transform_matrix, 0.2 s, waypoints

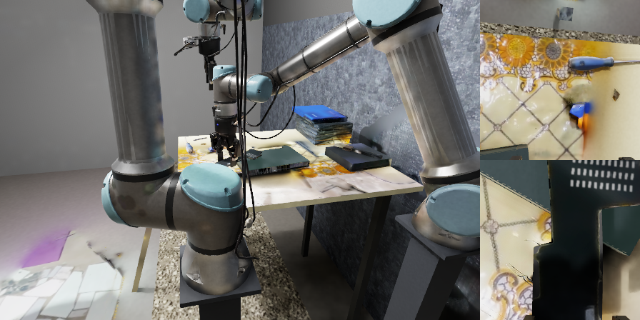R 410 213 68, 0 0 -100, -80 -60 0, 58. L 593 240 308, 20 0 -98, 98 3 20, 72. Camera -443 336 462, 89 -18 -41, -20 -98 0
right matrix: 0.596 -0.803 0.000 0.410 -0.803 -0.596 0.003 0.213 -0.002 -0.002 -1.000 0.068; gripper: 0.058
left matrix: -0.033 0.979 0.201 0.593 0.999 0.034 0.000 0.240 -0.007 0.201 -0.980 0.308; gripper: 0.072

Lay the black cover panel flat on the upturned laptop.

right matrix: 0.235 -0.972 0.001 0.481 -0.972 -0.235 0.003 0.115 -0.002 -0.002 -1.000 0.065; gripper: 0.018
left matrix: -0.034 0.979 0.200 0.593 0.999 0.034 0.000 0.240 -0.007 0.200 -0.980 0.308; gripper: 0.073
